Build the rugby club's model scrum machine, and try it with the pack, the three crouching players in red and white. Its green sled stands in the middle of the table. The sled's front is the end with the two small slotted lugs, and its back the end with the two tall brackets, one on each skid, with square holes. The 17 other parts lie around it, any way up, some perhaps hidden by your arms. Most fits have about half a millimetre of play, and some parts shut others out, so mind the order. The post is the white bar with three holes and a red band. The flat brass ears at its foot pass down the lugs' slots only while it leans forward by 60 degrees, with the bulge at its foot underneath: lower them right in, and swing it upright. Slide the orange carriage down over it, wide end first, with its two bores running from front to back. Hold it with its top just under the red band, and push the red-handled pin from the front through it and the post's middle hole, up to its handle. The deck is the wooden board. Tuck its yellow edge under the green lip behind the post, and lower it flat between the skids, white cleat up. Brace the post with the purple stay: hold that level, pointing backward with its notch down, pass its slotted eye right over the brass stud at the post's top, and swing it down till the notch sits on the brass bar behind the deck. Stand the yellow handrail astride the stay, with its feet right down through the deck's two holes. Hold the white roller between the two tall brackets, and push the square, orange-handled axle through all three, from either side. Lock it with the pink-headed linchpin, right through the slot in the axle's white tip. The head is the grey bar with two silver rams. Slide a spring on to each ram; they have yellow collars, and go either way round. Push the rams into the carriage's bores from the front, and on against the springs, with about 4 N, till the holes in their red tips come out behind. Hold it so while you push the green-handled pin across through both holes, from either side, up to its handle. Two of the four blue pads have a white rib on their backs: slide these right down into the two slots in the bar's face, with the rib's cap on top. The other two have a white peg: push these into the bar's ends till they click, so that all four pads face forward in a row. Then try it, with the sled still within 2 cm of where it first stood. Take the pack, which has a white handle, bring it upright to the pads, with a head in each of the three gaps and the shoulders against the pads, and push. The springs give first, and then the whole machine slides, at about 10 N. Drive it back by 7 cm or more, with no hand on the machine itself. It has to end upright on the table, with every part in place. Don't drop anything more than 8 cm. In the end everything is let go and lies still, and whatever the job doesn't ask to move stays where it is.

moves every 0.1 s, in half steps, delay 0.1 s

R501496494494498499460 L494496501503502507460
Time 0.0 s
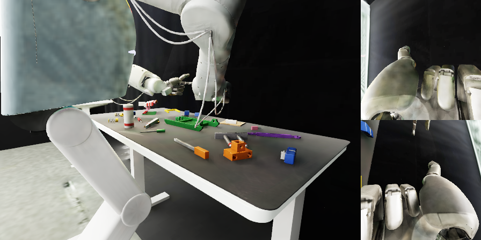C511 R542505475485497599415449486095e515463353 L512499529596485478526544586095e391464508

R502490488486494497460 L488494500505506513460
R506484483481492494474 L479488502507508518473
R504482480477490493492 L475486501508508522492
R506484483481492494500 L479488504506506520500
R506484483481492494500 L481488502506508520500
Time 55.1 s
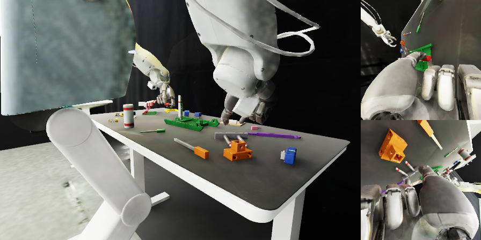C511 R537528377482585549406500465042e486433299 L479528502481545412539585535011e414439506

R503506484498502498500 L505498497e514498491
R503504486 L505498497498498502492
R503504486496500499500 L506496499
R503504486 L504500501
R504504489498500498500 L504500499498500502492
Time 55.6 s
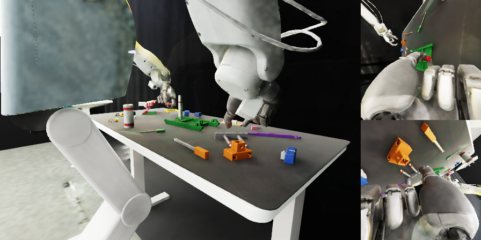C511 R538529373483586548406501465042e486433299 L479527502481543412538586534011e416439505

R502502490 L504498499
R502502492 L504498499
R501504494
R499506496
R498508498
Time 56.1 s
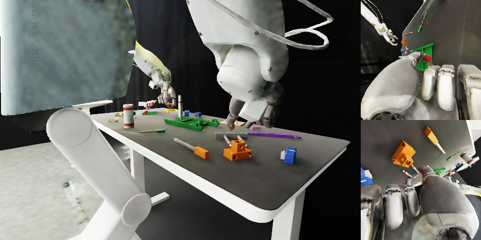C511 R539530371484587547406501466042e486433299 L480527502481542411537587533011e417440505

R500508498498500500500
R500508498 Le509494494
R501508496 Le509492494
R501506496
R498506498
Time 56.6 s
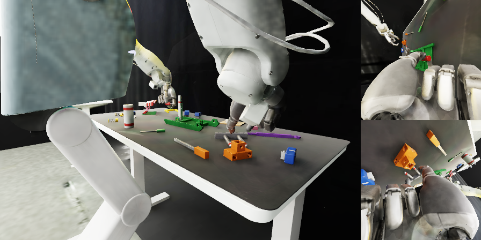C511 R539532370484587546406501466042e486433299 L480527501481542411537587533011e418439504

R498508498
R500508498
R500506498
R498504498
hold
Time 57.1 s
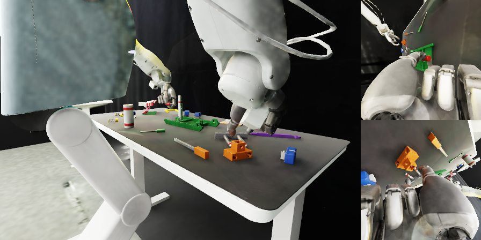C511 R539533370484587546406501466042e487434300 L480527502481542411537587533011e418439504

hold
hold
R499508504
R499516506
R497518505500502500500
R497516504
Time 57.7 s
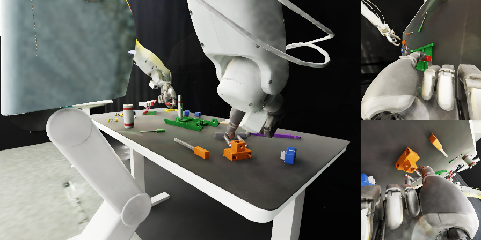C511 R539536370485587547406502466042e489435301 L480527502481542411537587533011e418439504

R499512504
R499512504
R499510504
R500510502
R500510502
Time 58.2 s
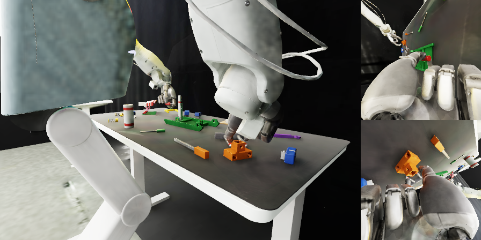C511 R538538371485587547406501466042e491436302 L480527502481542411537587533011e418439504

R498508502
R500508502
R500508500
R500508502
R500508502
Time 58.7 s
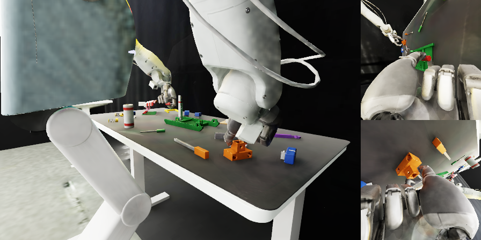C511 R538541372485587547406501466042e492437303 L480527502481542411537587533011e418439504

R500508502
R500508500
R500508500
R498508502
R498508502
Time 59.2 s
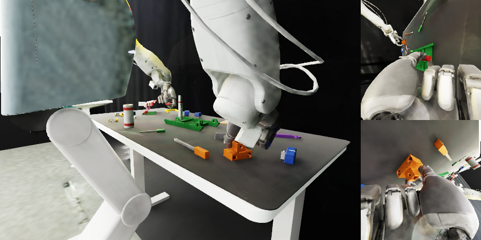C511 R538543372485587547406502466042e494438305 L480527502481542411537587533011e418439504

R500506502
hold
hold
hold
hold
R500500500500502500460
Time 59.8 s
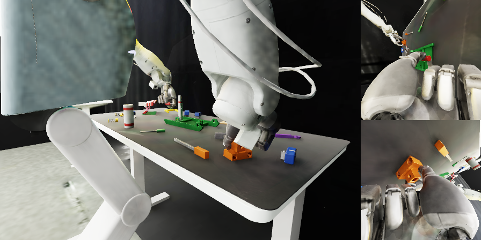C511 R538543372485587547406501466042e494438305 L480527502481542411537587533011e418439504

R500500500500500500460
R500500500500500500478
R500500500500500500478
R500500500500500500478
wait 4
R500464498
R501430494
R506454493
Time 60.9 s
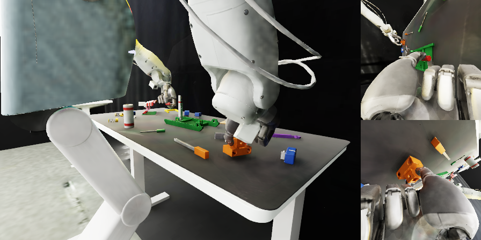C511 R538536372484587547406501466026e492437303 L480527502481542411537587533011e418439504

R503488496
hold
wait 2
R502500511e505504503
R506498542504498501490e518512512
R509494584509496504490e535522526
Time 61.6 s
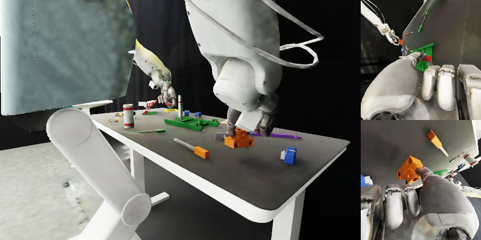C511 R538535376484587548406502466026e491436303 L480527502481542411537587533011e418439504

R510490621511494504490e551528541
R505482650511492504490e562532556
R494474674511490506490e569530572
R483458689509486506490e573520589
R469444698507482506490e571510603
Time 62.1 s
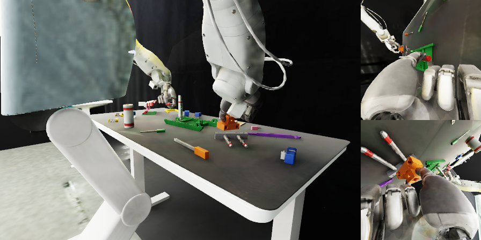C511 R539528417476581554409501459026e506442319 L480527502481542411537587533011e418439504

R448438698504480503490e566500616
R433432684500478500490e556486622
R417430671498476500490e545474628
R410434649495478495490e529464625
R404438627491478492490e516456620
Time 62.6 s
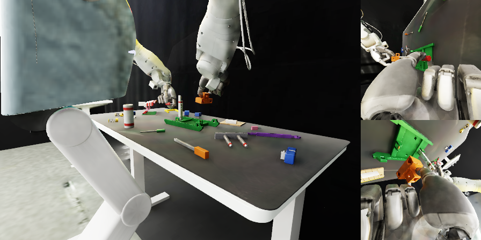C511 R521511464466581548418500442026e519438349 L480527502481542411537587533011e418439504

R405446603489480492490e504454607
R416458579490484490490e495456593
R429468557492486490490e491462574
R447478538493490492490e489470553
R470488518495494495490e494484529
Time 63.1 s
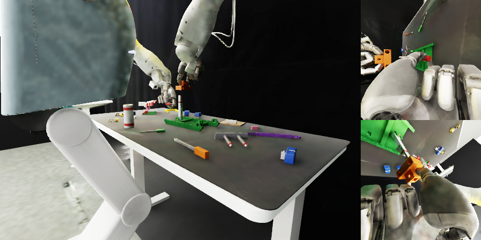C511 R501501483467587537427501432026e520429371 L480527502481542411537587533011e418439504

R489496506e498494512
hold
hold
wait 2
R500504502
R500508502
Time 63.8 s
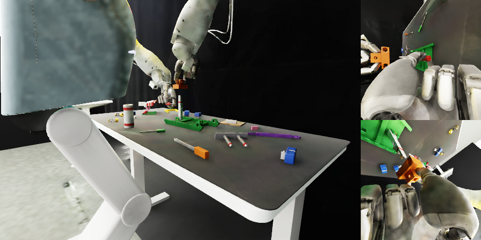C511 R499500485468588535428501431026e519427375 L480527502481542411537587533011e418439504

R498510500
R498510500
R500508500e496488509
R500508500e496486511
R500506502
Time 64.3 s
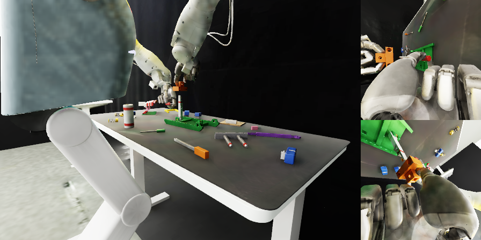C511 R499502485468588535428501431026e518426376 L480527502481542411537587533011e418439504

R500508500
R498508500
R498506500
R500508500e496490509
R500508502e496488511
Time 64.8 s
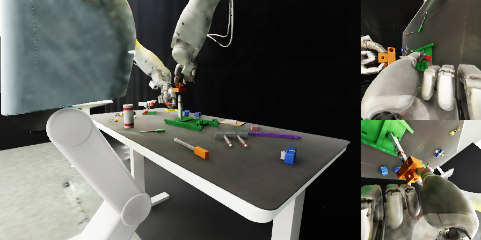C511 R499504484468588535428501431026e518426377 L480527502481542411537587533011e418439504

R500506502
R500504500
hold
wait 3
R500504500502504500490
R500506500
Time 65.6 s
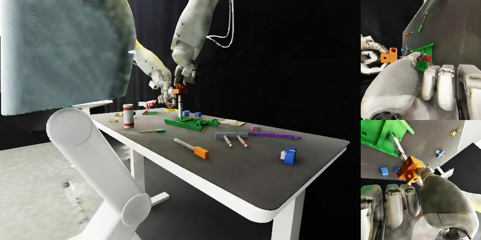C511 R499505485468588536427502431026e518425379 L480527502481542411537587533011e418439504

R500508498500504498490
R500508498
R500506500e496488511
Re496486509
hold
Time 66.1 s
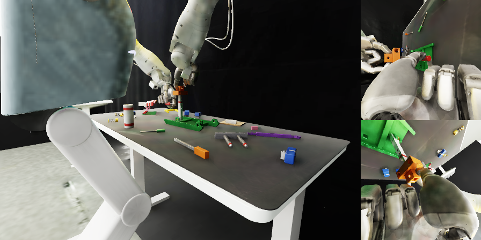C511 R499507485469588536426502433026e517425380 L480527502481542411537587533011e418439504

hold
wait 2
R500504498
R500506500
R500508500
R500508500
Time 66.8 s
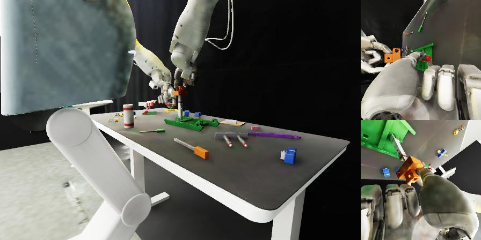C511 R499508485470588536426502433026e517425380 L480527502481542411537587533011e418439504

R500508500e496490511
R500506500e493488513
R500504502
R500506502
R498508500
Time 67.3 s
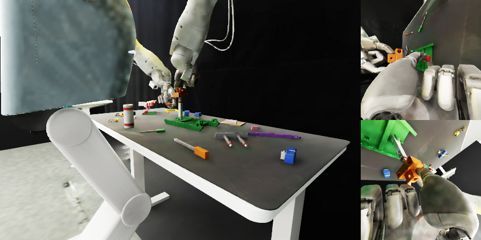C511 R499510485470588536426502433026e516424382 L480527502481542411537587533011e418439504

R498508500
R500508500
R500508500e493492513
R500508500e493490513
R500504502
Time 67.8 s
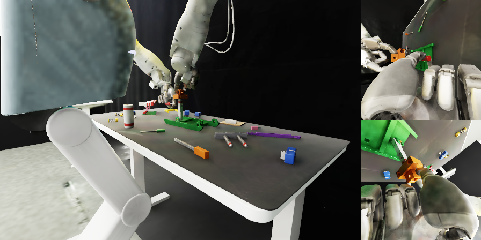C511 R499512484469588536426502433026e516424383 L480527502481542411537587533011e418439504

R500506502
R500508500
R500508500
R500506500
R498506500
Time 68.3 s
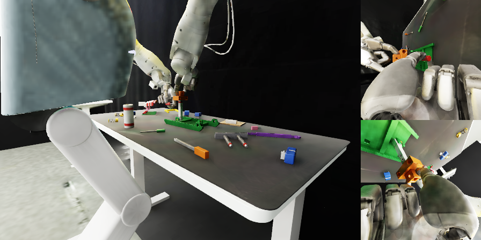C511 R499514484470588536426502433026e516424385 L480527502481542411537587533011e418439504

R498508500e496494511
R500508500e493494513
R500506502
R500508502
R500508500
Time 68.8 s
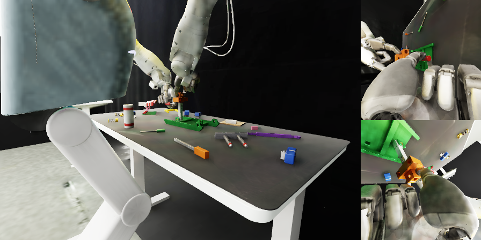C511 R499516485470588536426502433026e515424386 L480527502481542411537587533011e418439504

R500506500
R500506500
R500508500
R500508500
R498508500
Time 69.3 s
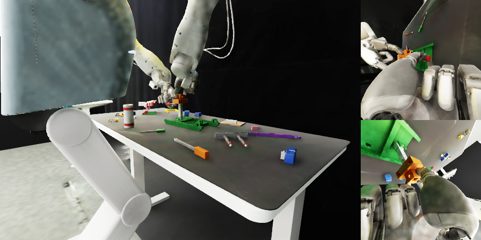C511 R499518484470588536426502433026e515426387 L480527502481542411537587533011e418439504

R498506502
R500506502
R500508500
R500508500e496496511
R500508500e496496511
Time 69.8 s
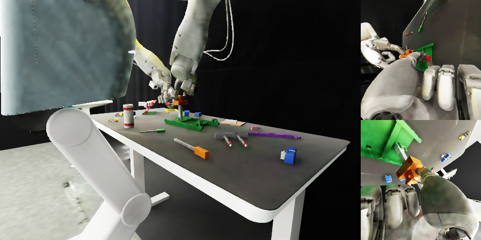C511 R499520484469588536426502433026e515427388 L480527502481542411537587533011e418439504

R500506500
R500506500
R500506502
R498508500
R498508500
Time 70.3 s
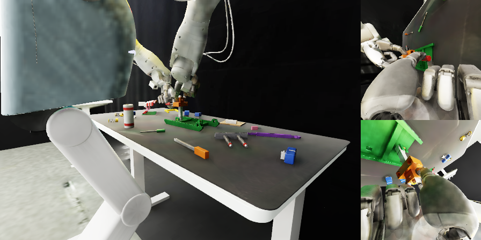C511 R499522484470588536426502433026e514427389 L480527502481542411537587533011e418439504

R500508500
R500508500
R500506500
R500506500
R500508500
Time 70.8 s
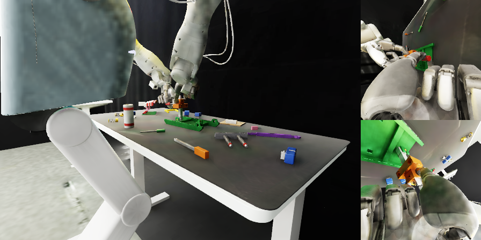C511 R499523484470588536426502433026e514428390 L480527502481542411537587533011e418439504

R498508502
R498508502
R500508500
R500506500
R500506500
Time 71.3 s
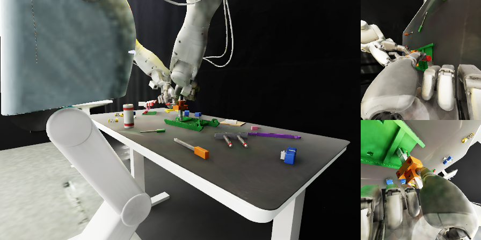C511 R499525484470588536426502433026e514430390 L480527502481542411537587533011e418439504

R500508500
R500508500
R500508500
R500508500
R498506500
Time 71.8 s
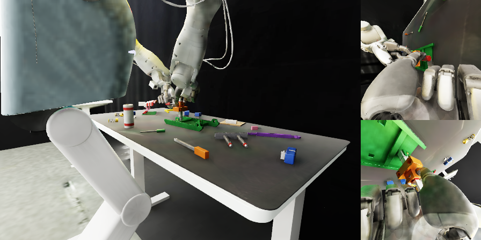C511 R499528484470588536426502433026e514431391 L480527502481542411537587533011e418439504

hold
hold
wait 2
L503500495
L506500491
L508500489500498502492
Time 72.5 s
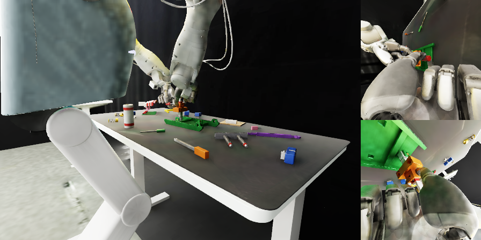C511 R499528484470588537426502433026e514431391 L481527501481542411537587533011e419439504

L508500491
L506500493
L506500493
L506500493
L506500493
